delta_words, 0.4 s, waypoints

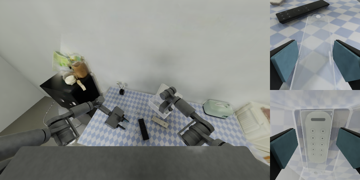R 264 719 429, 8 99 9, -75 12 -65, 64. L -84 738 303, 71 64 -29, -37 0 -93, 55. Base. Camera 764, 0 73 68, 100 1 0

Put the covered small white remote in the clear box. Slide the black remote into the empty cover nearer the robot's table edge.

R left 4 up 56 near 4 cw 1 close 1 L right 0 tipaway 0 close 10 B500500500
